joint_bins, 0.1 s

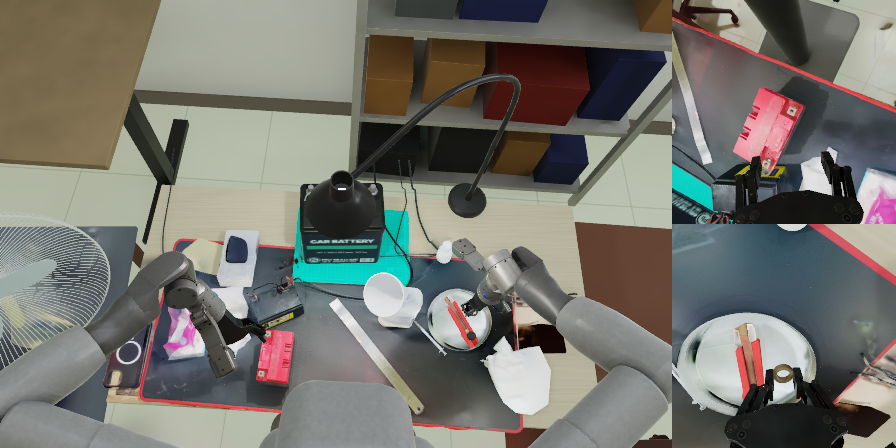R joints 98 47 -130 -86 107 57 -6, 420 -293 25, 0 0 -100, 50 -87 0, 23. L joints -115 76 131 -115 -13 -33 -69, 268 227 133, -22 -38 -90, -46 85 -24, 70. Camera 29 24 1251, 44 3 -90, 7 -100 1

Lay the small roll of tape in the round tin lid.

127 127 128 129 128 127 128 0 128 128 128 128 128 128 128 250
